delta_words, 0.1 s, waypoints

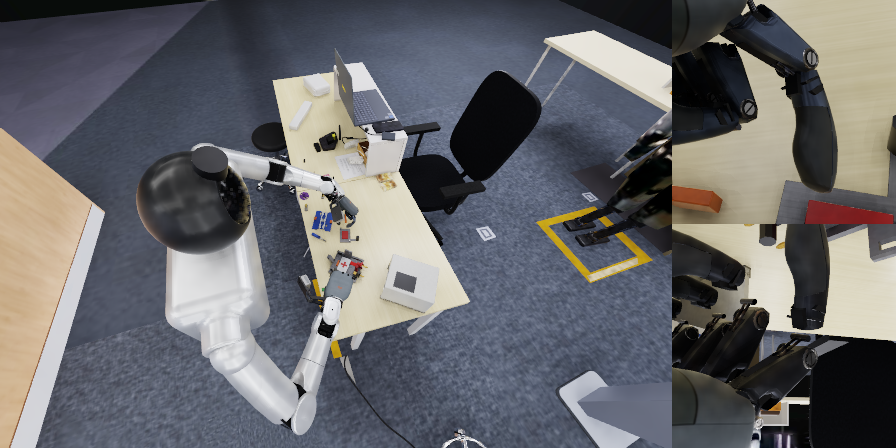R -23 963 376, -8 91 41, 30 -37 88, 34, tips 22 90 50, 6 150 132, -22 87 78, -43 102 82, -63 120 75. L 38 1008 671, -24 86 -45, -97 -16 20, 31, tips 20 -59 62, 15 -137 137, -18 -101 59, -38 -117 63, -56 -130 67. Camera 1081, 0 83 56, 100 0 0

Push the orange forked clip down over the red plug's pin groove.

R left 12 up 3 near 6 tipaway 1 open 8t500501499i500500500 L left 1 down 5 away 9 ccw 2 tipleft 1 open 4t500499502i500501500
